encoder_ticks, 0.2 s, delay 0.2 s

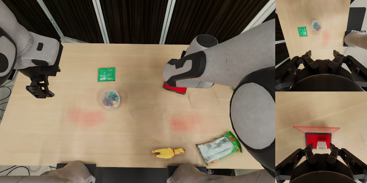R joints 6 15 -5 -144 4 159 -31, 464 -243 58, 0 0 -100, -28 -96 0, 64. L joints 1 -40 0 -153 1 112 46, 330 261 320, -2 1 -100, -100 0 2, 85. Camera 116 -22 793, 37 0 -93, 2 -100 1
2118,2214,1991,408,2094,3853,1694,64,2060,1592,2051,310,2059,3319,2572,85

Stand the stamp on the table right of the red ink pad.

2117,2223,1992,412,2095,3856,1693,12,2060,1592,2051,310,2059,3319,2572,85
